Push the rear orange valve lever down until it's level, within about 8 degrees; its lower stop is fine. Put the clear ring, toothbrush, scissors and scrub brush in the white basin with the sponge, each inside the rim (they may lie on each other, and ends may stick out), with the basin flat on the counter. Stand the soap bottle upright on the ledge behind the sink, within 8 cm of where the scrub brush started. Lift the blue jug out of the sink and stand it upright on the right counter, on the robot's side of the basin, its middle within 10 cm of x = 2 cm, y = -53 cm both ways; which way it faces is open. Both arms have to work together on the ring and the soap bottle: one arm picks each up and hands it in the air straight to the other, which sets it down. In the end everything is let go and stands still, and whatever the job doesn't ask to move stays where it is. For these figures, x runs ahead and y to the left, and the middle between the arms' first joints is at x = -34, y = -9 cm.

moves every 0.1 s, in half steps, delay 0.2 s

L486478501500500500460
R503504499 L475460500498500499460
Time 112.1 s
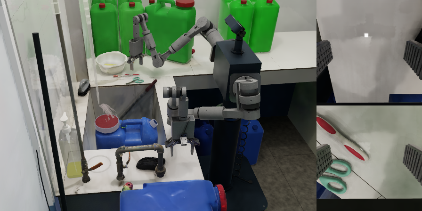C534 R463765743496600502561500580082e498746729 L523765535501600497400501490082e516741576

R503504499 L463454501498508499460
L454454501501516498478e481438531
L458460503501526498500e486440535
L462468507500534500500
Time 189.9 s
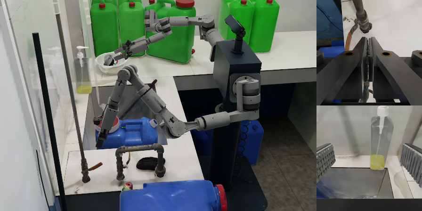C534 R435713684408537490490500599078e486698759 L437734514466593488494511599001e515707511

L508506480499496497505e504498493
L502500496500500500505
L500500500500500500505
L500500500500500500505
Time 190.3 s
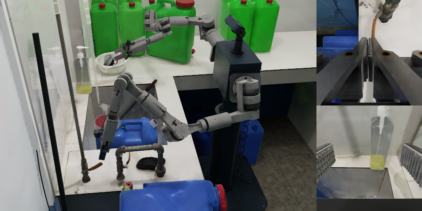C534 R435713684408537490490500599078e486698759 L440738504472595486488511599001e517706506

L500500500500500500505
L500500500500500500505
L494508499500500500505
L487516500500500500505
L487520500500500500505
L487520500500500500505
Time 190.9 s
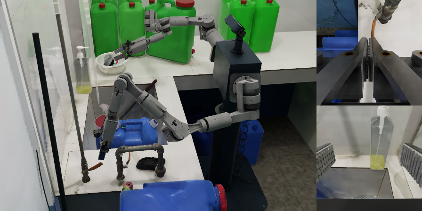C534 R435713684408537490490500599078e486698759 L439738504472595487488510599001e517706507

L485520499500500500505
L485520499501500498505
L487518500499500497505
L487518500498500499505
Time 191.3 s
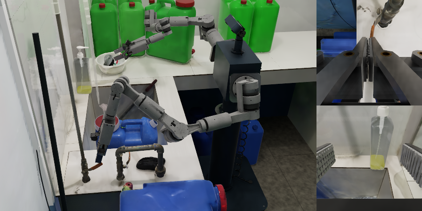C534 R435713684408537490490500599078e486698759 L436742504472595487488510599001e517707508

L493520501500500500505
L498522499500500500505
L501524498500500500505
L501524498500500500505
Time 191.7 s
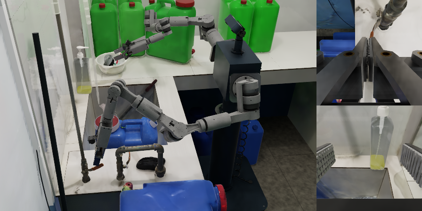C534 R435713684408537490490500599078e486698759 L434746504472595486489511599001e516708509

L502522501500500500505
L502522501500500500505
L500522500500500500505
L501522498500500500505
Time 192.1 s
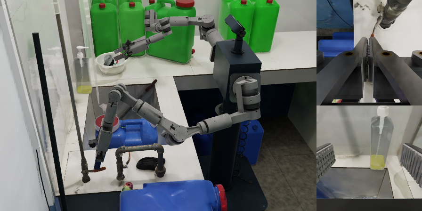C534 R435713684408537490490500599078e486698759 L434751504472595486489511599001e517712508

L501524498500500500505
L501524498501500498505
L502518501501500498505
L500510500500500500505
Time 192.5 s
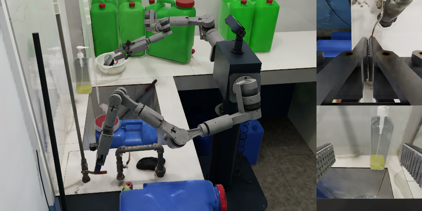C534 R435713684408537490490500599078e486698759 L434755504472595486489511599001e518715507

L500508500500500500505
L500506500500498500505
L500484500500498500505
L502466501500500500505
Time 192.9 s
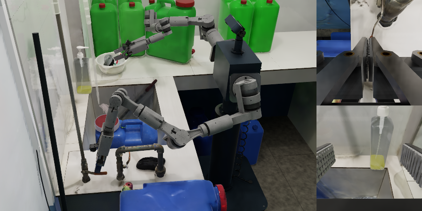C534 R435713684408537490490500599078e486698759 L434756504472595486489511599001e518715507

L503446506500500500505
L506432510500500500505
L510422516500500500505
L512416520499500502505
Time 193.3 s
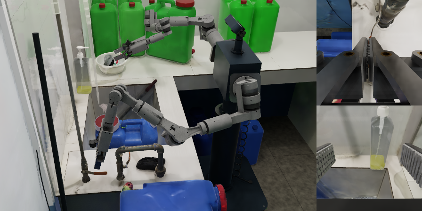C534 R435713684408537490490500599078e486698759 L434749505472595487488510599001e517711508

L511422522499502502505
L514432521500502500505
L507462513500500500505
L500488504501500503505
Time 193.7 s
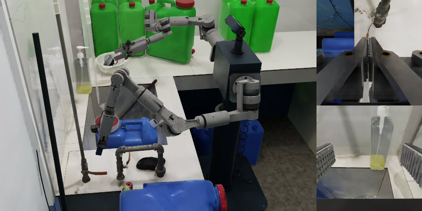C534 R435713684408537490490500599078e486698759 L437733508472595486489511599001e515702511

L500500500500500500505
L501500498500500500505
L500500500500500500505
L500500500500500500505
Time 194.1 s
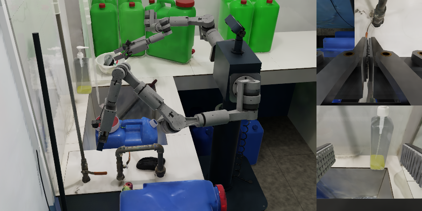C534 R435713684408537490490500599078e486698759 L438730509472595486488511599001e514700512

L500500500500500500505
L500500500500500500505
R500504491e500500496 L500500500500500500505
R501516471498498495500e499498481 L500500500500500500505
R507530445498494487500e497496462 L500500500500500500505
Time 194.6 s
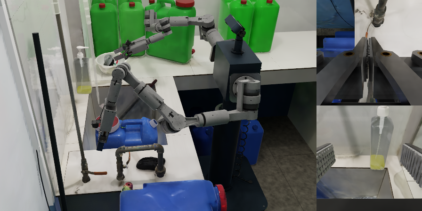C534 R434713684408537491490500600078e486698757 L438730509472595486488511599001e514700512

R513542419499494481500e497494442 L500500500500500500505
R522552398500494478500e499490420 L500500500500500500505
R533560382500492478500e503486409 L500500500500500500505
R543566371500492475500e510482399 L500500500500500500505
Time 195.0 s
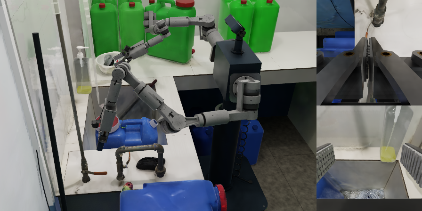C534 R436721672412547488487502599078e485697749 L438730509472595486488511599001e514700512

R552570367502494474500e518478392 L500500500500500500505
R560570369503496477500e527476385 L500500500500500500505
R568568375502496479500e535474385 L500500500500500500505
R569564385503498481500e544472390 L500500500500500500505
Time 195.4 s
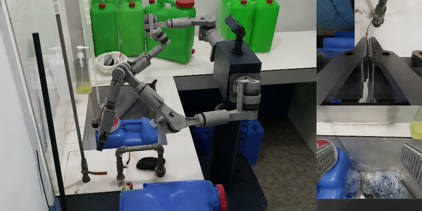C534 R445735645423562484483504599078e488693727 L438730509472595486488511599001e514700512

R566558397503502486500e553472390 L500500500500500500505
R563550406503504490500e558474397 L500500500500500500505
R556540419502506492500e563478406 L500500500500500500505
R550532431500506496500e561480419 L500500500500500500505
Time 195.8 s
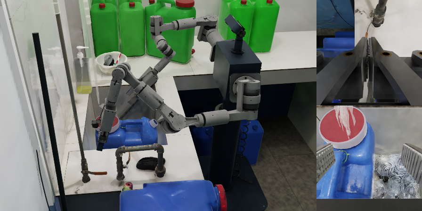C534 R460750619433573486485505599078e499687703 L438730509472595486488511599001e514700512

R541524444499506497500e555484434 L500500500500500500505
R530516457498506499500e548488448 L500500500500500500505
R521510468e537492463 L500500500500500500505
R512504481e523496478 L500500500500500500505
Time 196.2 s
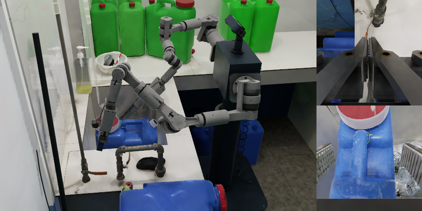C534 R468756608434575489489506599078e509684690 L438730509472595486488511599001e514700512

R504502493e510500489 L500500500500500500505
L500500500500500500505
L500500500500500500505
L500500500500500500505
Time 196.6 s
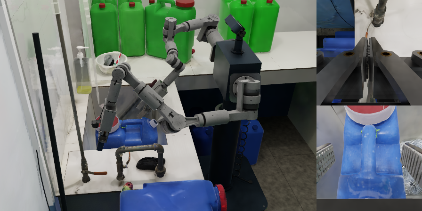C534 R470757605434574489490506599078e513684685 L438730509472595486488511599001e514700512

L500500500500500500505
R483518493e503514495 L500500500500500500505
R445562485498502499500e502546488 L500500500500500500505
R418594488e503568486 L500500500500500500505
R432584500503502499500e504558488 L500500500500500500505
R473540504e504528493 L500500500500500500505
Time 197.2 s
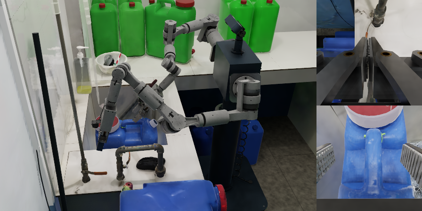C534 R462764602434574488490507599078e513688684 L438730509472595486488511599001e514700512

R500510500 L500500500500500500505
L500500500500500500505
L500500500500500500505
L500500500500500500505
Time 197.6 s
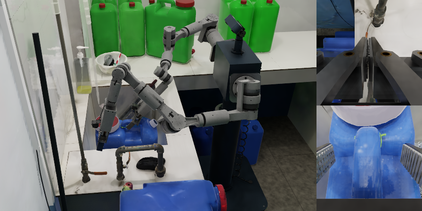C534 R456772603434575490491506599078e514694683 L438730509472595486488511599001e514700512

R500502500499500502460 L500500500500500500505
R498502499499498502460 L500500500500500500505
R499484502500498500460 L500500500500500500505
R501468503500500500460 L500500500500500500505
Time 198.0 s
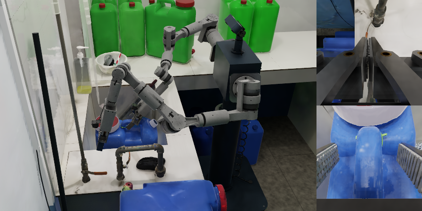C534 R457772602434574489490506599051e513694683 L438730509472595486488511599001e514700512

R497448505499500502468 L500500500500500500505
R497436505497502501472 L500500500500500500505
R495416513501500503473 L500500500500500500505
R496400520499500502473 L500500500500500500505
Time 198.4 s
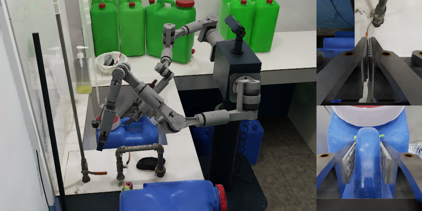C534 R458764603435575488490506599027e512688685 L438730509472595486488511599001e514700512

R494392524 L500500500500500500505
R493392530 L500500500500500500505
R493394535 L500500500500500500505
R494394537 L500500500500500500505
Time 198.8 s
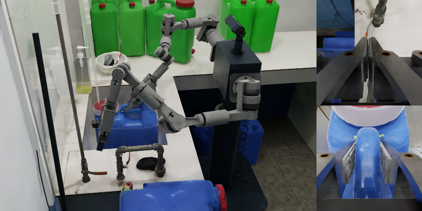C534 R457746608435575490491506599027e510678690 L438730509472595486488511599001e514700512

R493396544 L500500500500500500505
R494398546 L500500500500500500505
R494400551 L500500500500500500505
R494400551 L500500500500500500505
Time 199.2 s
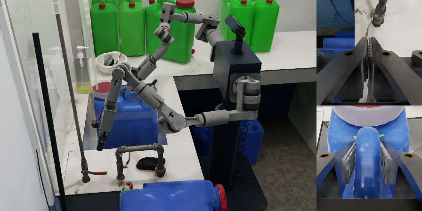C534 R457725617435575490490505599027e508666698 L438730509472595486488511599001e514700512

R494402554 L500500500500500500505
R495404556 L500500500500500500505
R493406560 L500500500500500500505
R493406560 L500500500500500500505
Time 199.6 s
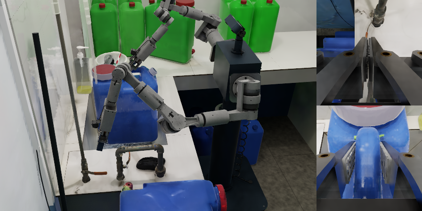C534 R457703629435575490490505599027e508653710 L438730509472595486488511599001e514700512

R494406563 L500500500500500500505
R495408565 L500500500500500500505
R494410567 L500500500500500500505
R494412567 L500500500500500500505
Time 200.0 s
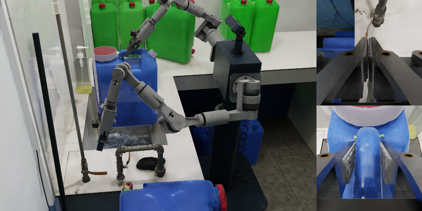C534 R456684642435575490490505599027e510644720 L438730509472595486488511599001e514700512

R496412568 L500500500500500500505
R495412570 L500500500500500500505
R495420565 L500500500500500500505
R495428561 L500500500500500500505
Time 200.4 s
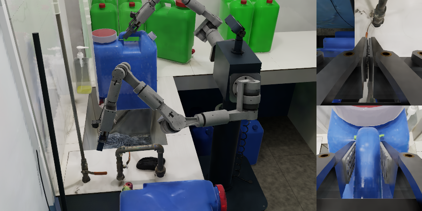C534 R456668654435575490490505599027e513637729 L438730509472595486488511599001e514700512

R497460535 L500500500500500500505
R497488510 L500500500500500500505
L500500500500500500505
L500500500500500500505
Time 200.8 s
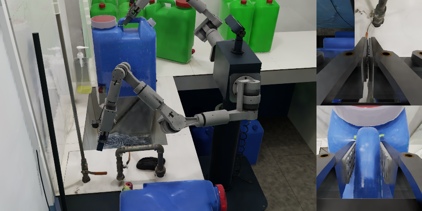C534 R456657664434575490491505599027e516633735 L438730509472595486488511599001e514700512

L500500500500500500505
L500500500500500500505
L500500500500500500505
L500500500500500500505
L500500500500500500505
L500500500500500500505
R508496502502498501490e507494504 L500500500500500500505
R532484503503494504490e519480519 L500500500500500500505
R561474509503488506490e537464537 L500500500500500500505
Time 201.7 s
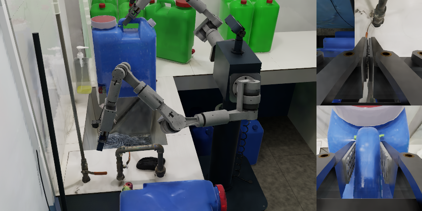C534 R456657664434575490490505599027e517632735 L438730509472595486488511599001e514700512

R582476520504486505490e553452557 L500500500500500500505
R596486537506486501490e566450568 L500500500500500500505
R602500551507488499490e571454576 L500500500500500500505
R600516559507492495490e573462577 L500500500500500500505
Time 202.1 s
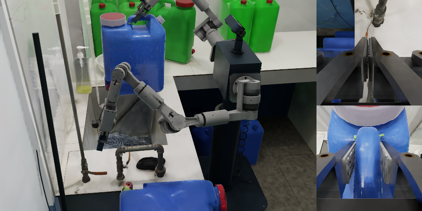C534 R473654668434574486480501598027e526624745 L438730509472595486488511599001e514700512

R588524560506496492490e566470568 L500500500500500500505
R568524551505498491490e552482557 L500500500500500500505
R540516535501500494490e531490536 L500500500500500500505
R515506515e512496515 L500500500500500500505
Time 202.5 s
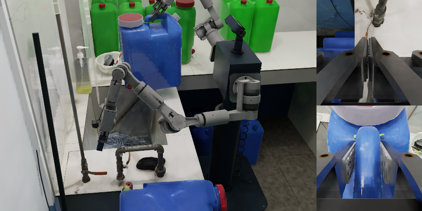C534 R490658678439578486476498597027e538618757 L438730509472595486488511599001e514700512

L500500500500500500505
L500500500500500500505
L500500500500500500505
L500500500500500500505
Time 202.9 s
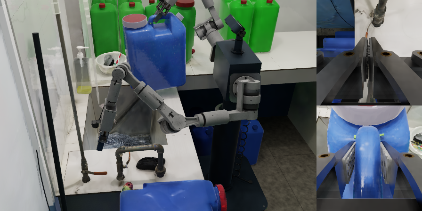C534 R493660681440579486477499597027e542617763 L438730509472595486488511599001e514700512

R500494522501502503490e508500515 L500500500500500500505
R499484583503508508490e528500562 L500500500500500500505
R503480653502516513490e554510617 L500500500500500500505
R512490705501520512490e571530657 L500500500500500500505
R522518724500522509490e573558674 L500500500500500500505
R529550712497520505490e563584669 L500500500500500500505
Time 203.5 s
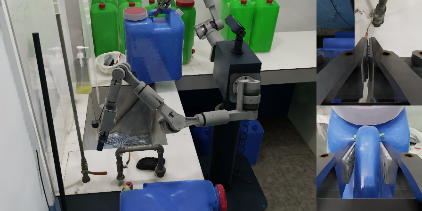C534 R494658709434575494487496599027e550621782 L438730509472595486488511599001e514700512

R533572673496514500490e545598646 L500500500500500500505
R529574626493508496490e528590610 L500500500500500500505
R517552570495504497490e513562566 L500500500500500500505
R506520523e504524522 L500500500500500500505
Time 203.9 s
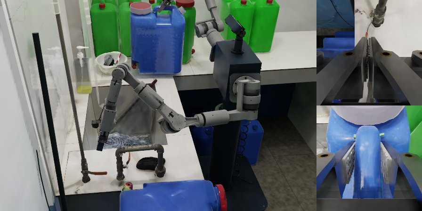C534 R500671747433575501498498600027e560635810 L438730509472595486488511599001e514700512

R501502503 L500500500500500500505
L500500500500500500505
L500500500500500500505
L500500500500500500505
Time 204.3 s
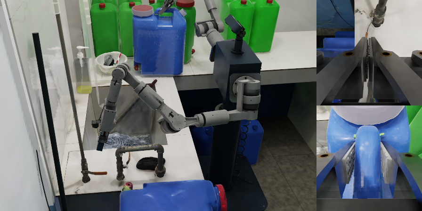C534 R501674750434575500499499600027e561641816 L438730509472595486488511599001e514700512

R500502500 L500500500500500500505
R500504500 L500500500500500500505
R500506500 L500500500500500500505
R500506500 L500500500500500500505
R500506500 L500500500500500500505
R500504500 L500500500500500500505
R500504500 L500500500500500500505
